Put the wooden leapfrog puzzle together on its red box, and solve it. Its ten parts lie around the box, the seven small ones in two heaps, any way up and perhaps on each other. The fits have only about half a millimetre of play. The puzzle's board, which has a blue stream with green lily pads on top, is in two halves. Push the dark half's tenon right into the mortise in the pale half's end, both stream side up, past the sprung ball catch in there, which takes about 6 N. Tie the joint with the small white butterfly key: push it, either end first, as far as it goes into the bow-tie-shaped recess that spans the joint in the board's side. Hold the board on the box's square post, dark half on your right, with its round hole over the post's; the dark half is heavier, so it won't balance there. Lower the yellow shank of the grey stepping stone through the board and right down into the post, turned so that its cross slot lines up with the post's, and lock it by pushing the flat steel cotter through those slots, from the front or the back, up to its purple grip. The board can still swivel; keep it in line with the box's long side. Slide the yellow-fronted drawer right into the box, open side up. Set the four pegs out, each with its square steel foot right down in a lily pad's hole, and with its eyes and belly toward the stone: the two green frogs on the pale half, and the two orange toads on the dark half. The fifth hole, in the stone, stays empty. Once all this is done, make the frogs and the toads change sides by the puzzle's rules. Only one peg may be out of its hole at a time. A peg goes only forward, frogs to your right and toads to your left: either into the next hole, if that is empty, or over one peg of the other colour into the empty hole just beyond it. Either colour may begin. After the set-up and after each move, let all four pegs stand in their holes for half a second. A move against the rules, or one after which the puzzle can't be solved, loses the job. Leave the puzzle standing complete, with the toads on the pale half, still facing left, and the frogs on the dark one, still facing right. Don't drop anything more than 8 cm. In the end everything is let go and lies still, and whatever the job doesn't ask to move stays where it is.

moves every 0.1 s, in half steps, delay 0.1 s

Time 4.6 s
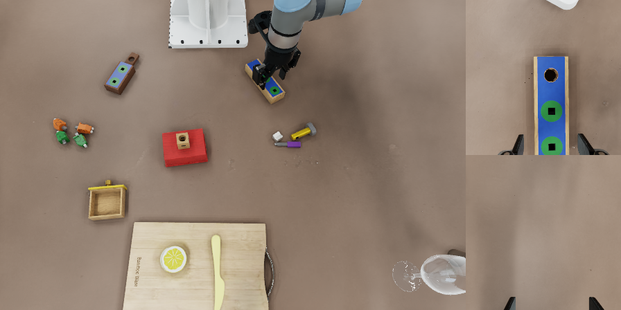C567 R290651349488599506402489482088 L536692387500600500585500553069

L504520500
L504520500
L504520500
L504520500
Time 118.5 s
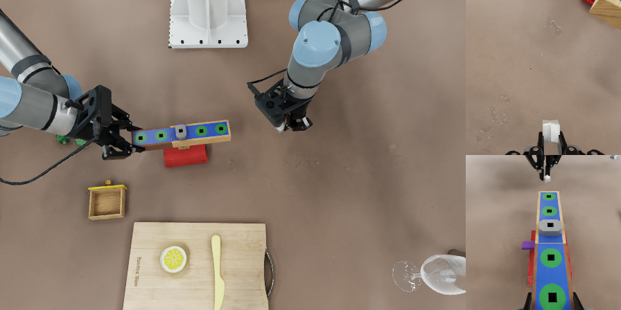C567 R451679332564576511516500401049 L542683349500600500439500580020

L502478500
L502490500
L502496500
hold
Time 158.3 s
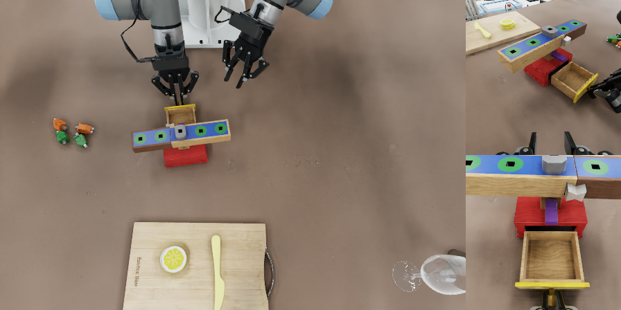C567 R469697369508587451401500484013 L506681378461573444417500556038

R500500494
R500500496
R500500496
R500498494
R502498494
R502498494
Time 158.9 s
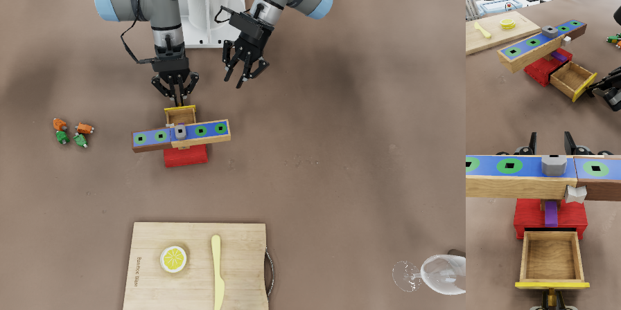C567 R469697368508587451401500484013 L506681378461573444417500556038

R502500494
R502500496
R500500496
R500500496
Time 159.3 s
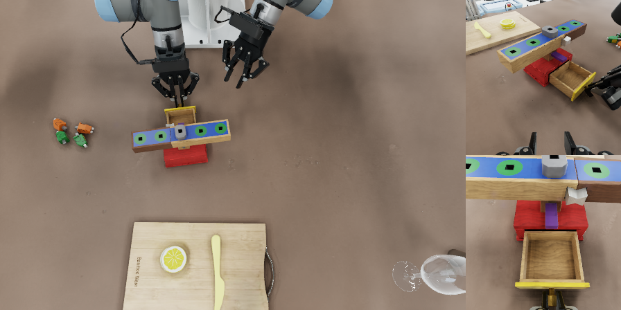C567 R470697368508587451401500484013 L506681378461573444417500556038

R500500500
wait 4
R500500504
R500500506
R500500510
R498500510
R498500510
R498500508
R498500504
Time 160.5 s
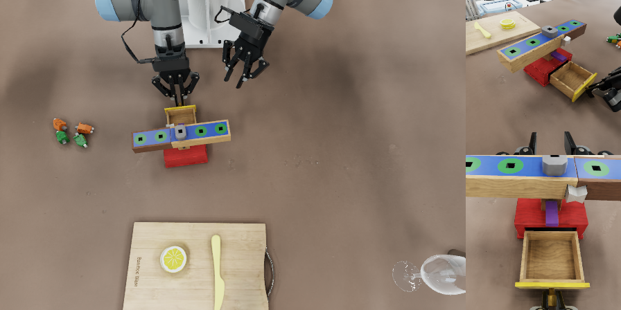C567 R470697369508587451401500484013 L506681378461573444417500556038

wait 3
R500498498
hold
R500498496
R500498494
R500496494
R502498494
R502498494
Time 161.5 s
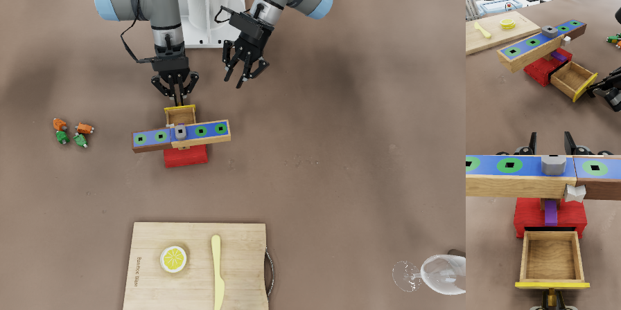C567 R469697369508587451401500484013 L506681378461573444417500556038

R502498494
R502498494
R502500494
R502500496
R502500496
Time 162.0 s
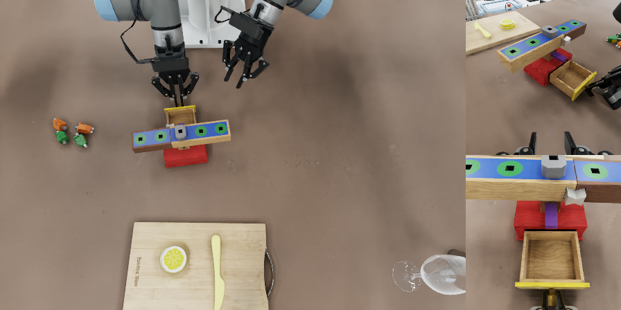C567 R469696368508587451401500484013 L506681378461573444417500556038

hold
R500500498
R500500498
R500500498
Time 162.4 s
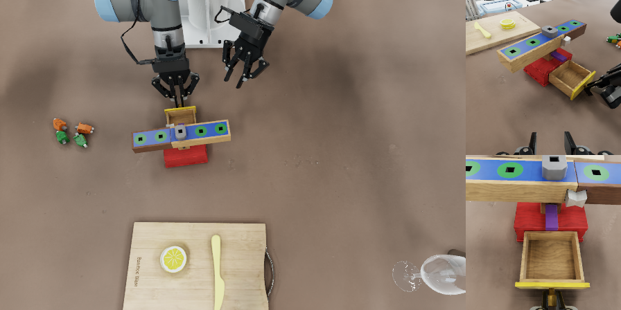C567 R470696367508587451401500484013 L506681378461573444417500556038

R500500498
R500500498
R500500496
R500500496
R500500496
R500500496
R500500500
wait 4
R500500504
R500500508
R498500510
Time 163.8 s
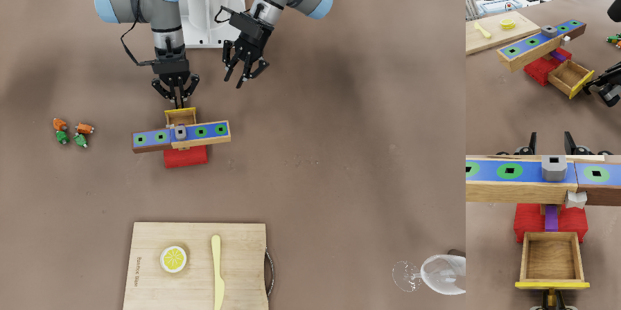C567 R470696366508587451401500484013 L506681378461573444417500556038

R498500510
R498500510
R498500510
R498500510
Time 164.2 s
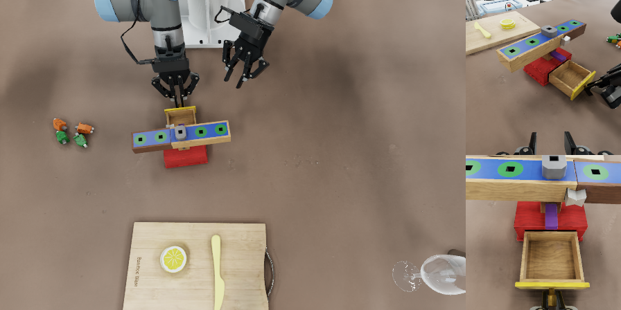C567 R470696367508587451401500484013 L506681378461573444417500556038

R498502510
R498502508
R500502504
R500500502
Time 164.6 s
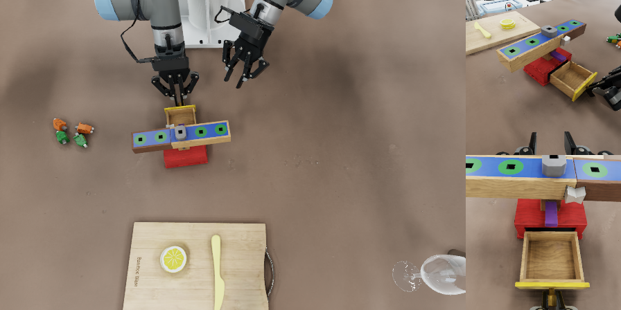C567 R469696369508587451401500484013 L506681378461573444417500556038

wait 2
R500500500
R502500498
R502500496498500500490
R502500494
R502500494
R502502494
R502500494
R502500494
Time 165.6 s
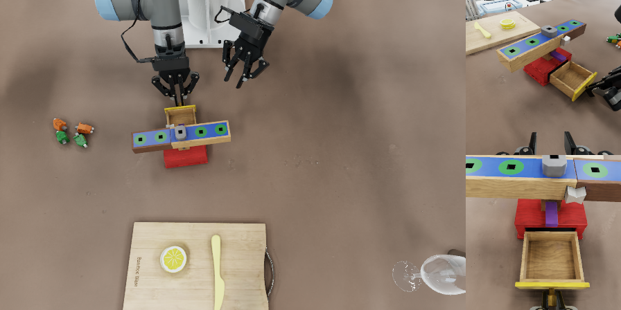C567 R470696368508586450401500484013 L506681378461573444417500556038

R500500494
R500500494
R500500496
R500500496
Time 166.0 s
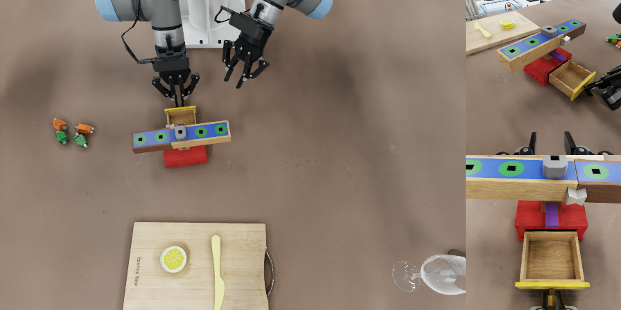C567 R470696368508586450401500484013 L506681378461573444417500556038

hold
R500500496
hold
R500500496
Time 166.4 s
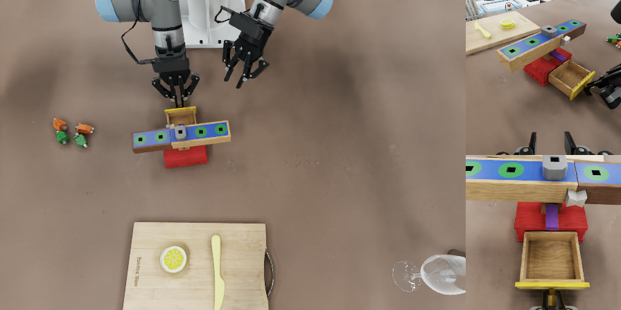C567 R470696367508586450401500484013 L506681378461573444417500556038

hold
hold
R500500498
R500500496
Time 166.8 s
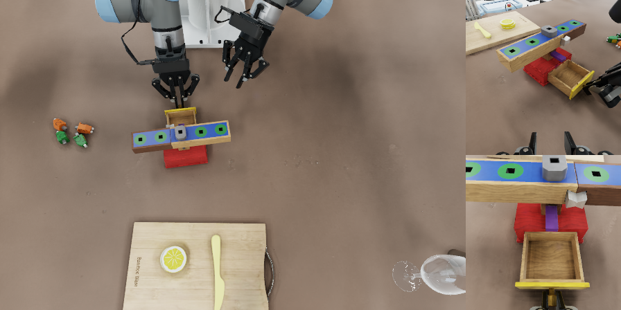C567 R470696366508586450401500484013 L506681378461573444417500556038

hold
R500500496
R502500496
R502500496
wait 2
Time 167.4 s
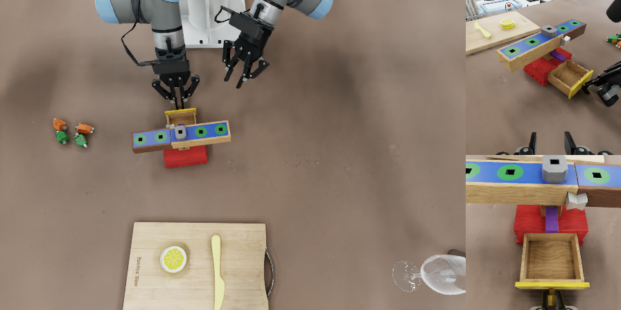C567 R470696366508586450401500484013 L506681378461573444417500556038

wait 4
R500500496
R500500492
R503500488
R503500486
R503500486
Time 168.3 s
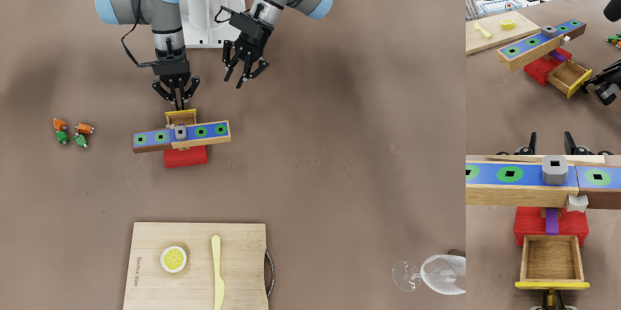C567 R470696365508586450401500484013 L506681378461573444417500556038

R503500486498500500490
R501500488
R500500490
R500500490
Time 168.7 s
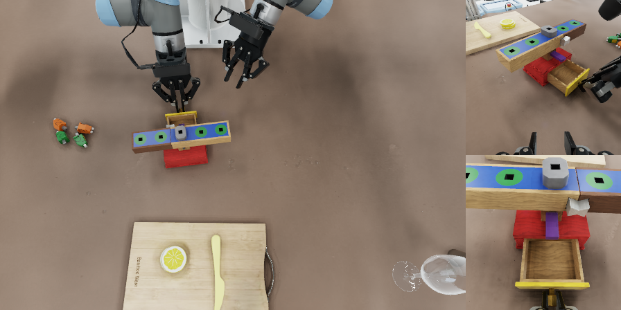C567 R471696363508586450401500484013 L506681378461573444417500556038

R500500490
R500500490
R500500490
R500500490
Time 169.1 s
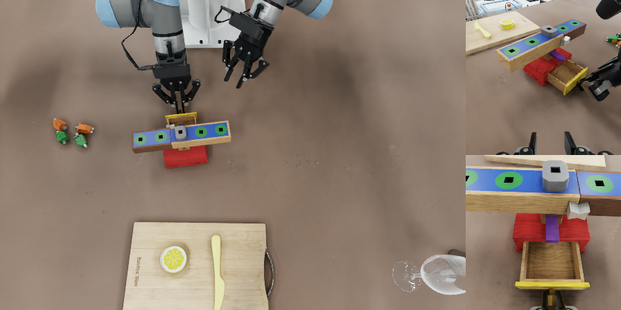C567 R471696362508586449401500484013 L506681378461573444417500556038

R500502492
R500502492
R500502492
R500500492
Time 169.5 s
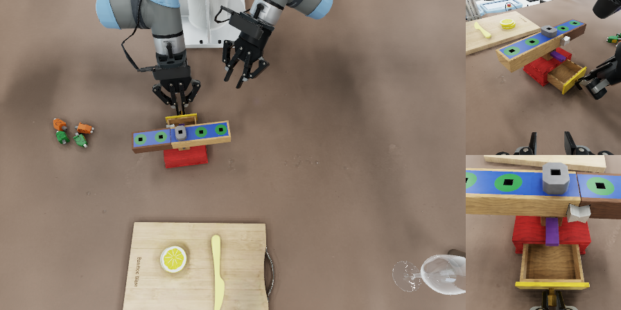C567 R471696361508586449401500484013 L506681378461573444417500556038

R500500490
R500500492
R500500494
R500500496
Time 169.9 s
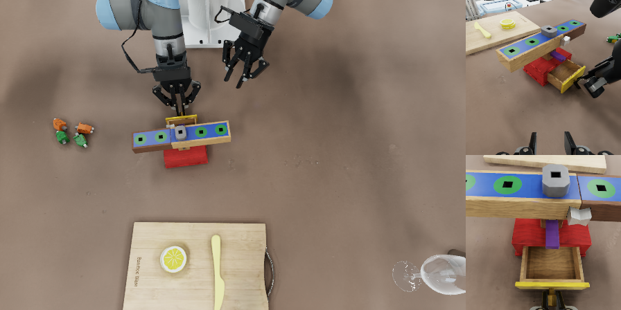C567 R471696360508586449401500484013 L506681378461573444417500556038

hold
hold
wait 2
R500500500500502500514
R500500500500502500514
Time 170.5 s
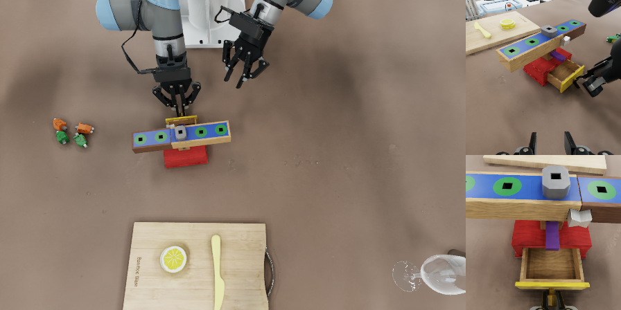C567 R471696360508586449401500484013 L506681378461573444417500556038

R500502500500502500514
R498502500500500500514
R498502500500500500511
hold
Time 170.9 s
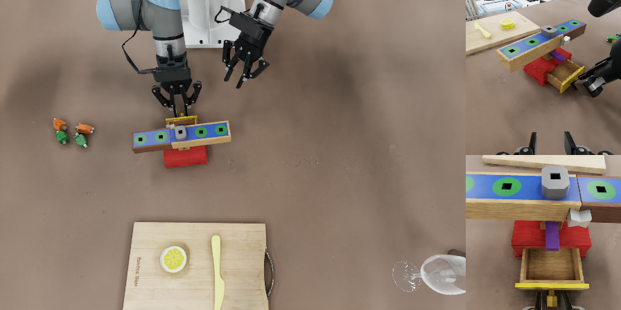C567 R471696360508586449401500484027 L506681378461573444417500556038

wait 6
R502498490
R505498482
R505498476
R507498470
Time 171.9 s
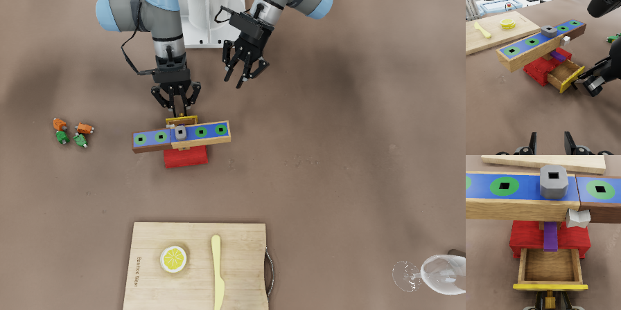C567 R471697359508586449401500484026 L506681378461573444417500556038

R507498470
R507498470
R507498472
R505498478
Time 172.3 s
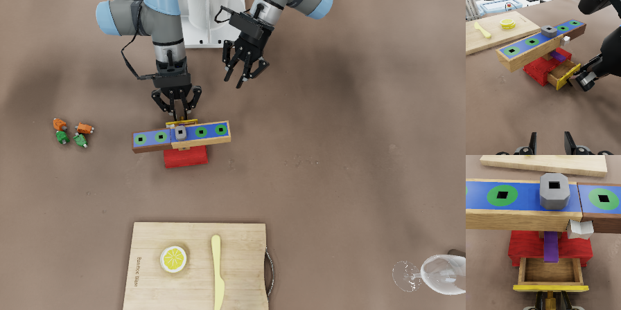C567 R471697355508586449401500484026 L506681378461573444417500556038

R505498480
R505498482
R505498482
R505498484
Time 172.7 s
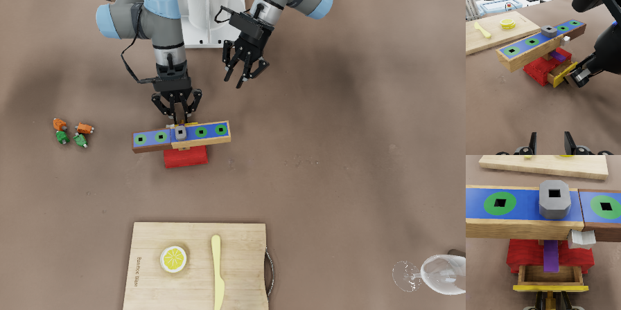C567 R472697353508586449401500484026 L506681378461573444417500556038

R505498484
R505498486
R505498486
R505498488
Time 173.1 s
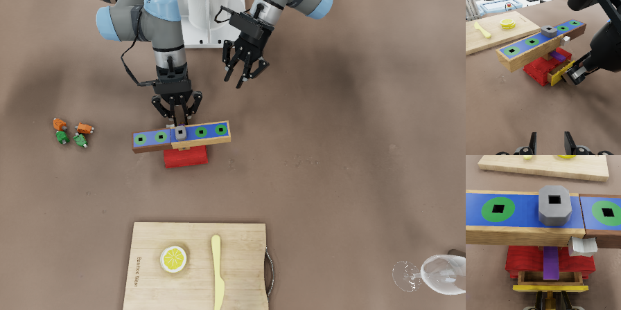C567 R472697351508586449401500484026 L506681378461573444417500556038

R504498490
R504498490
R504498490
R504498490
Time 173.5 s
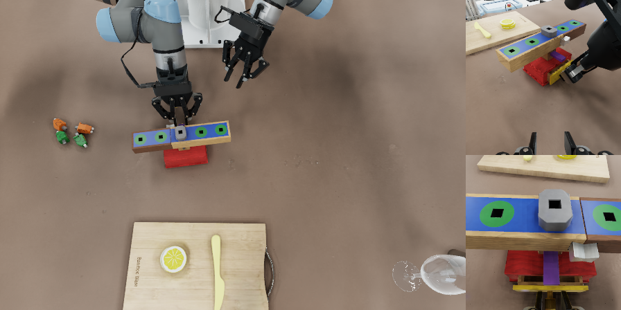C567 R472697350508586449401500484026 L506681378461573444417500556038

R504498490
R504498492
R504498492
R504498492
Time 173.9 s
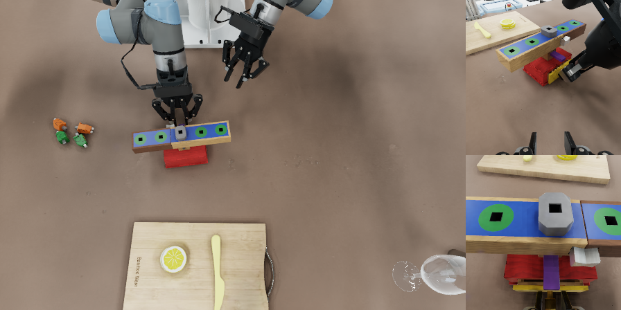C567 R472697349508586449401500484026 L506681378461573444417500556038

R504498492
R504498492
R504498492
R504498492
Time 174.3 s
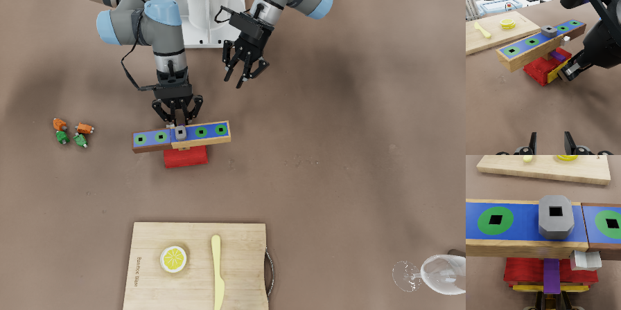C567 R473697348508586449401500484026 L506681378461573444417500556038

R504498492
R502498494
R502498496
R502498498
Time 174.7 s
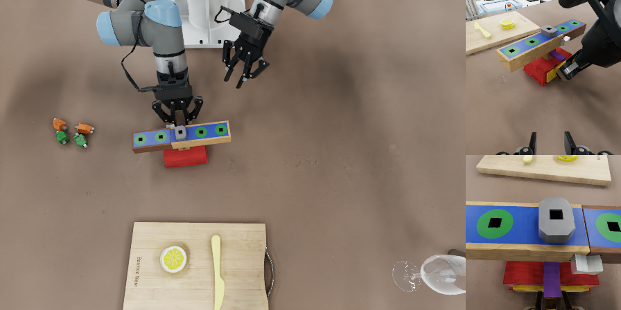C567 R473697348508586449401500484026 L506681378461573444417500556038

R502496498
R502496498
R502496498
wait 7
R497480514500500500518
R495458526500500500518
R495452530500500500518
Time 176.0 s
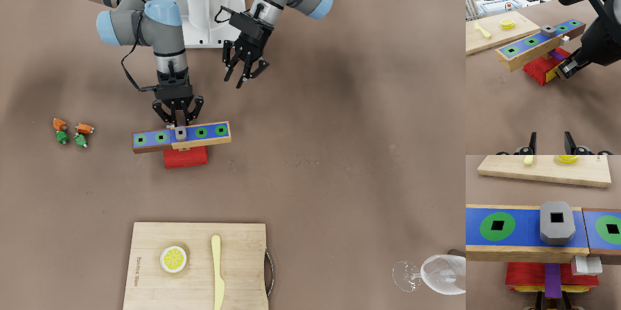C567 R473695348508586449401500484026 L506681378461573444417500556038

R493454530500500500518
R495458524500500500509
R495462518
R495448512
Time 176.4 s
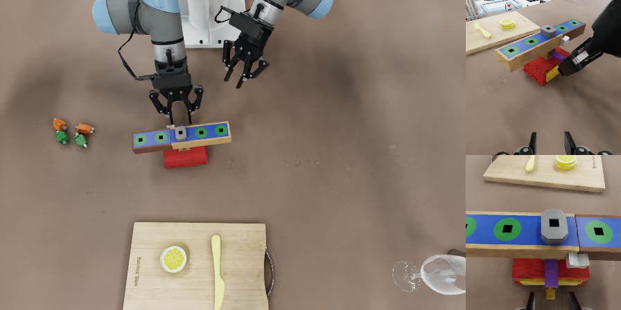C567 R473689351509585449401500484044 L506681378461573444417500556038

R498432510
R498444506
R498458504
R496478502
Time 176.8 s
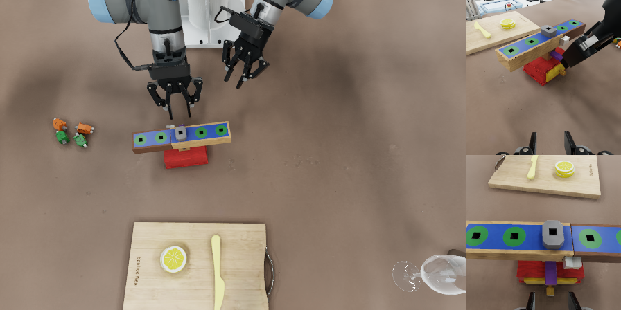C567 R473682352509585449401501484044 L506681378461573444417500556038

R496490502
R498498502
hold
hold
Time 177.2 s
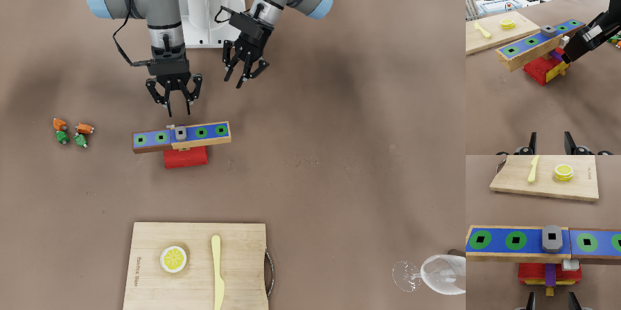C567 R473680352509585449401501484044 L506681378461573444417500556038

hold
R492504500500498502500
R476508495502494508500
R452514488505488514500
R423522481509480524500
R389528475515472533500
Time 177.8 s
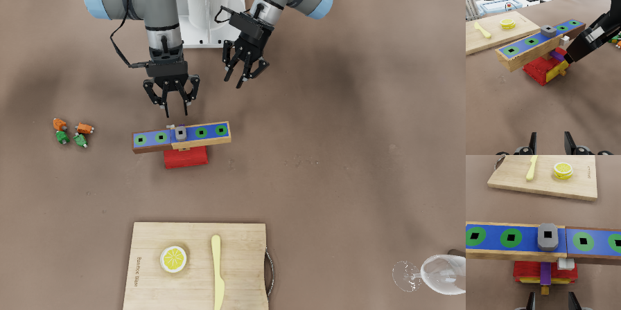C567 R470681351507586450402498482044 L506681378461573444417500556038

R359532472518464539500
R331534473524458545500
R309534476528452547500
R291530481534448550500
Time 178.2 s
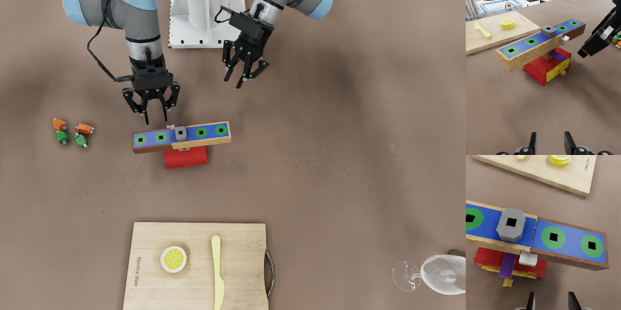C567 R451685348498591458408482465044 L506681378461573444417500556038

R280526486538446548500
R276518496542446544500
R278510504544446540500
R283502514545448534500
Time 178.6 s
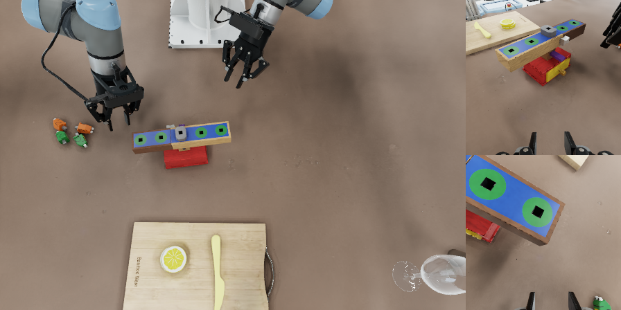C567 R424689346488595471423473442044 L506681378461573444417500556038

R297496521545452528500
R315492528543456522500
R336488531541460516500
R361486530536466512500
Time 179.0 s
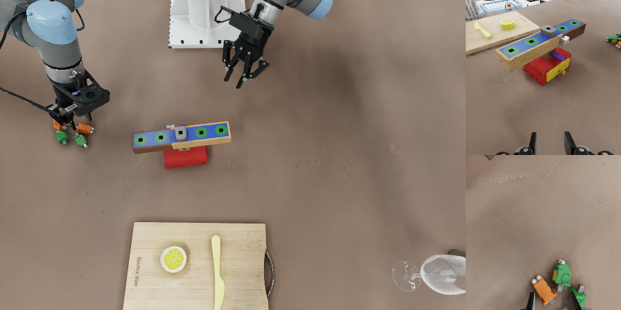C567 R400688349480597486440477424044 L506681378461573444417500556038

R389486527530472507500
R421490521522480505500
R451492514514488503500
R474496507508494500500
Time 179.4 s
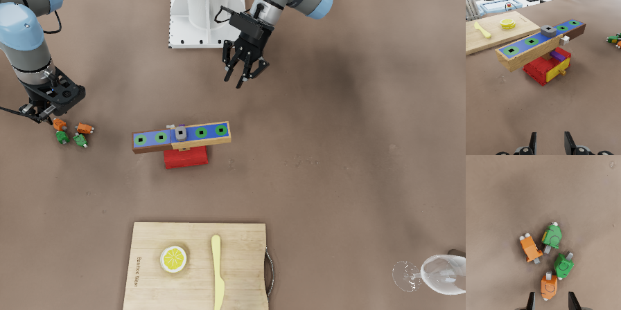C567 R388687352478598495448484416044 L506681378461573444417500556038

R486498503
R494498502
hold
hold
